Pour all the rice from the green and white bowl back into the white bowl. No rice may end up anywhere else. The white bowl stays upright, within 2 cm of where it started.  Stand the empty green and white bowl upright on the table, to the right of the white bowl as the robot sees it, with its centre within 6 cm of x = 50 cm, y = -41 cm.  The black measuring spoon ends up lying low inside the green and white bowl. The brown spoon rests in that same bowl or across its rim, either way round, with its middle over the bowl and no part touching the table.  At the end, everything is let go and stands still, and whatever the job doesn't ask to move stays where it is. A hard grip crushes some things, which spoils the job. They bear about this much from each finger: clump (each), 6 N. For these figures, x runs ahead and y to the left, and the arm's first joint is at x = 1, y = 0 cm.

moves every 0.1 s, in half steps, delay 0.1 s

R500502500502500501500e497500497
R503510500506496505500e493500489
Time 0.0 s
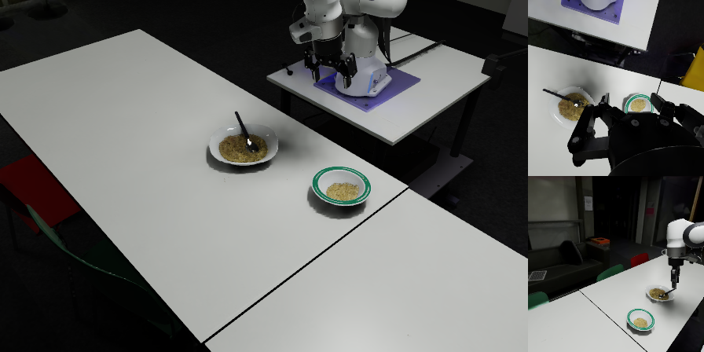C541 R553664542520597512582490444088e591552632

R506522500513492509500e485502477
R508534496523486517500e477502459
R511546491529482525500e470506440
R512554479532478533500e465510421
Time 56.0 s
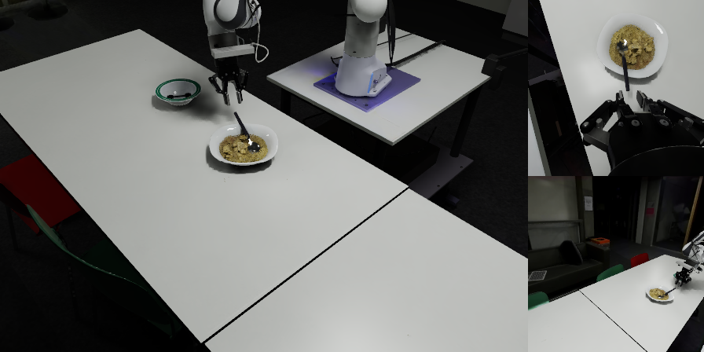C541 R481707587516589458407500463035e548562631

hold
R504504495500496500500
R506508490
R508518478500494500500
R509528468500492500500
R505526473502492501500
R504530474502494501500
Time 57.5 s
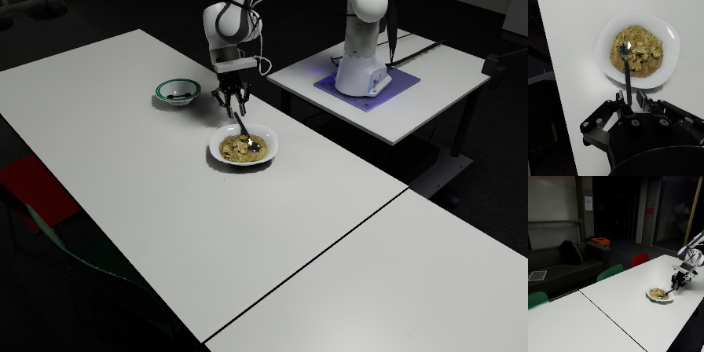C541 R483714580520589458409501459035e542567629

R499516492
R498512493
R498508496
R498504496
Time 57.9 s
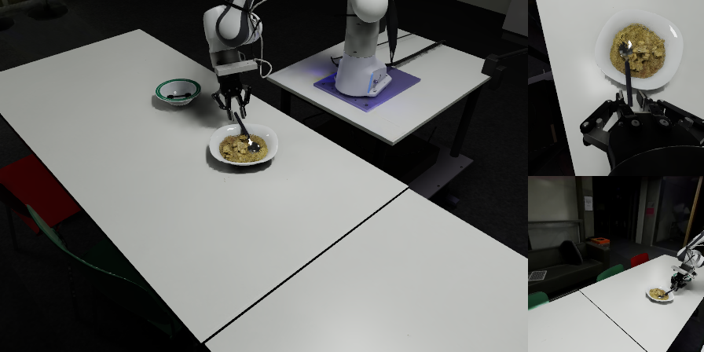C541 R484716579520589459409501459035e541567629

R497504497
R500502497
R498502499
hold
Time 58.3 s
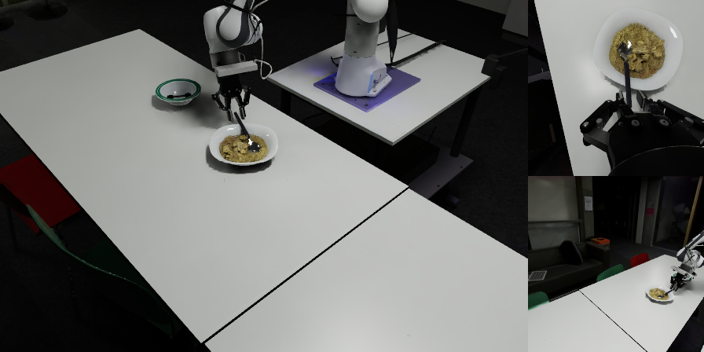C541 R483716578519589459409500458035e540568629

R500502506
R500502506
R502502504
hold
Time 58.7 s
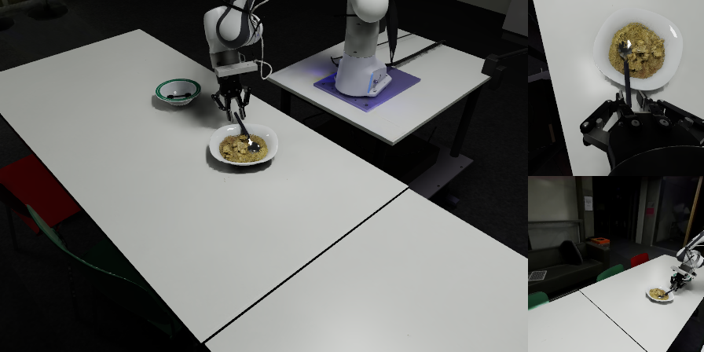C541 R483717578519589459409500458035e540568628

hold
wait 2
R502498501500500500465
R502498501500500500465
R502498501500500500468
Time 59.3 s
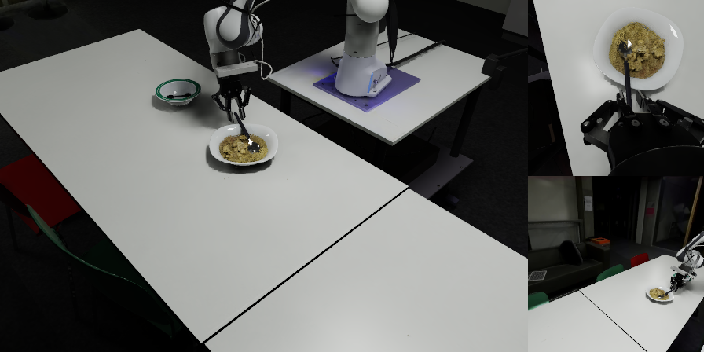C541 R483717578519589459409500458028e540568628

R502498501500500500478
R502498501500500500487
R502498501500500500490
R502498501500500500490
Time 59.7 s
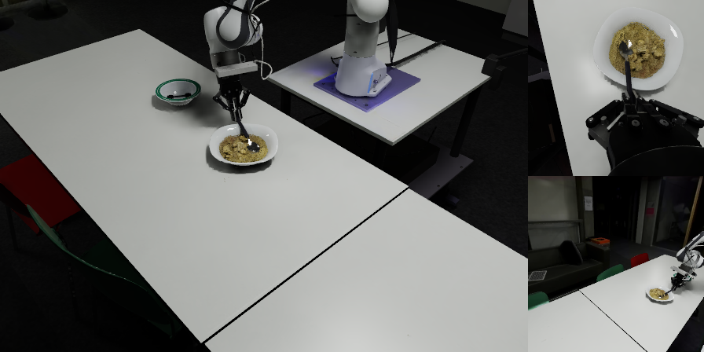C541 R483717578519589459409500458010e540568628

R502498501500500500490
R500490503504500501490
R500482503507500504490
R498464506518500507490
R498448509527500512490
R501428511538500517490
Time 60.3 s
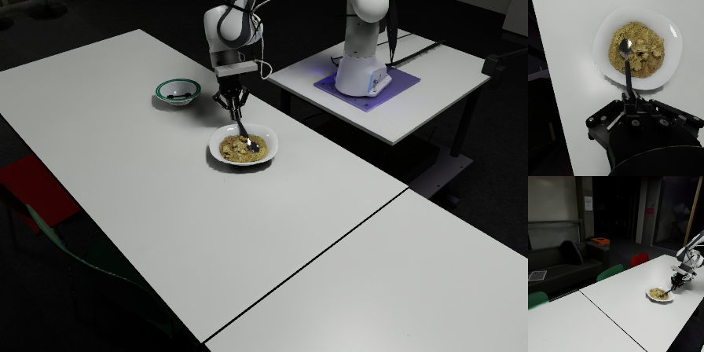C541 R483716579517591462409500458010e542567627

R504414511544500519490
R508410509549502523490
R509410508549504523490
R510420506547504525490
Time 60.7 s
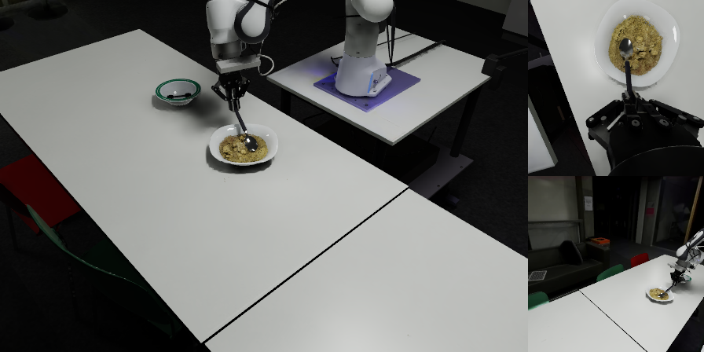C541 R482706579509598481410500456010e553561624

R512428505544504522490
R513438503541504519490
R510444503538506517490
R510450501537506515490
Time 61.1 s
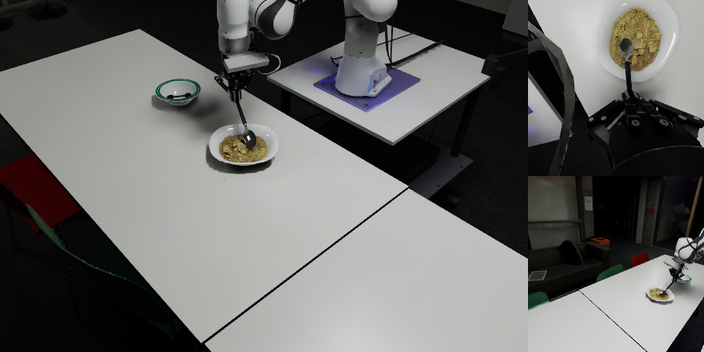C541 R483696577498600502410499456010e563557622

R507454495537504515490
R505452488534504516490
R503452481534504516490
R500444482530504515490
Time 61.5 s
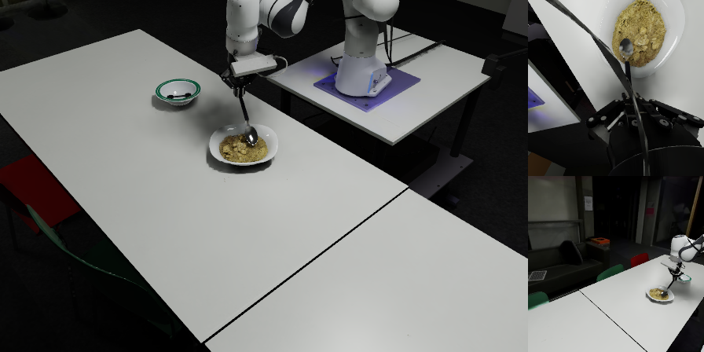C541 R486691576492598518410501457010e567556621

R497438485525504514490
R492434491517504511490
R488432498513502509490
R489440504509502508490
